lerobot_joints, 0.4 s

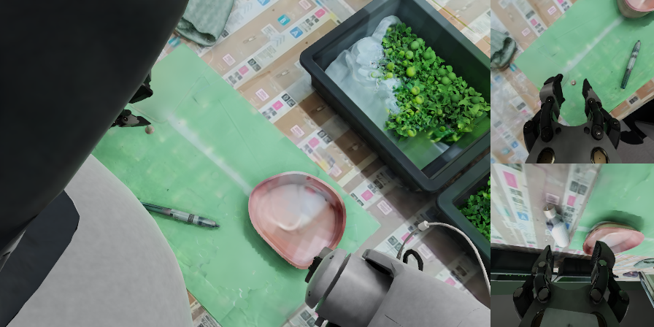R joints 22 -54 -60 -122 -128 -40 5, 303 -170 79, 22 9 -97, -24 97 4, 75. L joints 72 -9 -22 -120 37 10 -7, 273 251 79, 49 -41 -77, -64 -77 0, 34. Camera 103 -167 941, 25 25 -94, 72 -70 0
{"right_j1.pos": 21.7, "right_j2.pos": -54.5, "right_j3.pos": -59.9, "right_j4.pos": -121.8, "right_j5.pos": -128.3, "right_j6.pos": -39.6, "right_j7.pos": 4.6, "right_grip.pos": 62, "left_j1.pos": 71.7, "left_j2.pos": -8.9, "left_j3.pos": -21.8, "left_j4.pos": -120.2, "left_j5.pos": 37.0, "left_j6.pos": 10.3, "left_j7.pos": -6.8, "left_grip.pos": 28}

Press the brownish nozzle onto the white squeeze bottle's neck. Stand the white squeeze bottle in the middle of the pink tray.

{"right_j1.pos": 25.5, "right_j2.pos": -55.8, "right_j3.pos": -66.3, "right_j4.pos": -121.9, "right_j5.pos": -133.0, "right_j6.pos": -34.8, "right_j7.pos": 4.3, "right_grip.pos": 63, "left_j1.pos": 71.7, "left_j2.pos": -8.9, "left_j3.pos": -21.8, "left_j4.pos": -120.2, "left_j5.pos": 37.0, "left_j6.pos": 10.3, "left_j7.pos": -6.8, "left_grip.pos": 28}
